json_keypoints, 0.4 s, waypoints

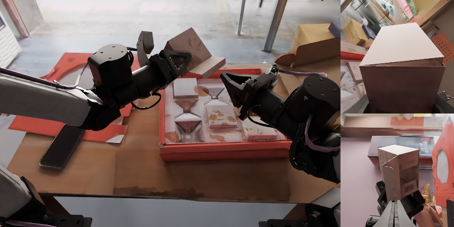R 262 -117 262, 72 68 11, 8 8 -99, 0. L 321 -18 263, 65 -76 2, -48 -39 79, 43. Camera -152 -14 579, 69 4 -73, 3 -100 -3
{"right": {"points": [175.2, -198.8, 248.7, 261.3, -117.8, 271.5, 262.8, -116.2, 251.7]}, "left": {"points": [243.1, 73.2, 260.8, 305.9, -30.3, 287.5, 335.9, -5.9, 238.4]}}

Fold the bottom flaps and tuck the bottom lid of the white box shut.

{"right": {"points": [173.3, -199.5, 253.2, 258.5, -119.5, 282.2, 261.2, -117.7, 262.5]}, "left": {"points": [246.5, 72.9, 258.4, 310.7, -30.5, 279.0, 338.0, -6.4, 234.8]}}
